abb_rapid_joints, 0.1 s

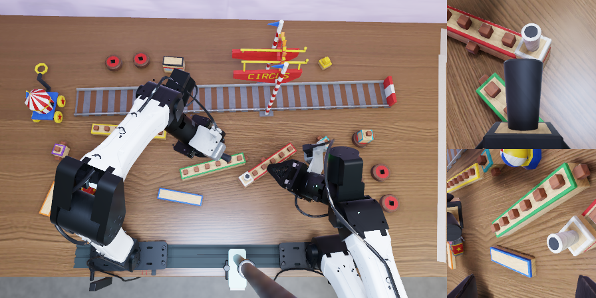R joints 6 44 31 -38 -36 42, 200 -127 167, 43 64 -63, -19 -62 -76, 47. L joints -23 105 76 -64 42 102, 258 26 146, -27 -62 -74, -86 50 -10, 30. Camera 40 21 912, 28 -2 -96, 0 -100 2
T_ROB_R: MoveAbsJ [6.0,44.3,30.7,-38.3,-35.9,42.4], vmax, fine, tool0;
T_ROB_R: g_MoveTo 46.9;
T_ROB_L: MoveAbsJ [-22.7,104.8,76.2,-64.0,42.2,101.5], vmax, fine, tool0;
T_ROB_L: g_MoveTo 30.5;

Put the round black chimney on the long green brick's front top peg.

T_ROB_R: MoveAbsJ [13.1,43.1,22.9,-14.7,-40.4,61.1], vmax, fine, tool0;
T_ROB_R: g_MoveTo 47.1;
T_ROB_L: MoveAbsJ [-22.6,110.3,84.9,-73.2,44.4,101.1], vmax, fine, tool0;
T_ROB_L: g_MoveTo 0.0;
